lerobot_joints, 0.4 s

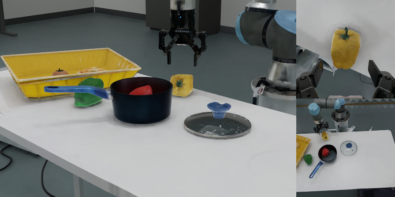R joints 113 -81 -133 -56 90 -35, 384 20 94, 0 0 -100, 85 -53 0, 80. Camera 835 1411 479, -23 -92 -32, -97 24 -1
{"j1.pos": 113.3, "j2.pos": -81.4, "j3.pos": -132.6, "j4.pos": -56.5, "j5.pos": 89.7, "j6.pos": -35.0, "grip.pos": 91}

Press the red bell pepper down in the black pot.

{"j1.pos": 113.5, "j2.pos": -83.2, "j3.pos": -134.0, "j4.pos": -53.1, "j5.pos": 89.7, "j6.pos": -33.0, "grip.pos": 100}
